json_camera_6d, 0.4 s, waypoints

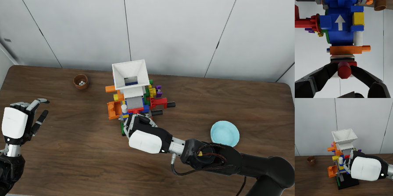R -34 58 769, -20 -75 63, -98 17 -11, 18, tips -2 136 179, -6 172 175, -16 123 108, -30 128 112, -51 130 118. L -350 33 829, 50 -31 81, 29 -82 -50, 29, tips 46 138 168, 44 184 164, 39 129 100, 54 131 101, 76 130 103. Camera 1005, 0 -44 -90
{"right": {"position": [-0.034, 0.058, 0.769], "rotation": [0.020, 0.642, 0.766, -0.979, 0.168, -0.115], "gripper": 0.018, "thumb": [-0.002, 0.136, 0.179], "index": [-0.006, 0.172, 0.175], "middle": [-0.016, 0.123, 0.108], "ring": [-0.030, 0.128, 0.112], "little": [-0.051, 0.130, 0.118]}, "left": {"position": [-0.350, 0.033, 0.829], "rotation": [-0.813, -0.485, 0.323, 0.291, -0.818, -0.496], "gripper": 0.029, "thumb": [0.046, 0.138, 0.168], "index": [0.044, 0.184, 0.164], "middle": [0.039, 0.129, 0.100], "ring": [0.054, 0.131, 0.101], "little": [0.076, 0.130, 0.103]}}

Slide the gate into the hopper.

{"right": {"position": [-0.035, 0.051, 0.772], "rotation": [0.015, 0.645, 0.764, -0.979, 0.166, -0.120], "gripper": 0.000, "thumb": [-0.002, 0.136, 0.179], "index": [-0.006, 0.172, 0.175], "middle": [-0.016, 0.123, 0.108], "ring": [-0.030, 0.128, 0.112], "little": [-0.051, 0.130, 0.118]}, "left": {"position": [-0.350, 0.032, 0.829], "rotation": [-0.813, -0.485, 0.323, 0.291, -0.818, -0.496], "gripper": 0.035, "thumb": [0.046, 0.138, 0.168], "index": [0.044, 0.184, 0.164], "middle": [0.039, 0.129, 0.100], "ring": [0.054, 0.131, 0.101], "little": [0.076, 0.130, 0.103]}}
